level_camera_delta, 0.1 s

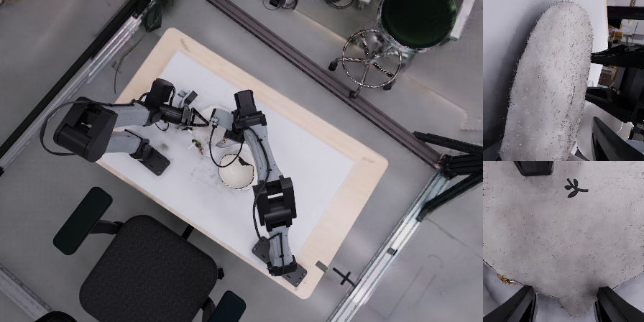R -45 989 220, -40 91 10, 29 2 96, 49. L -142 976 234, 88 44 -20, 44 -90 -1, 50. Camera 1008, 0 99 10, 100 0 0

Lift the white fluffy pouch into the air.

R500500500500500500501 L502501508506499500499
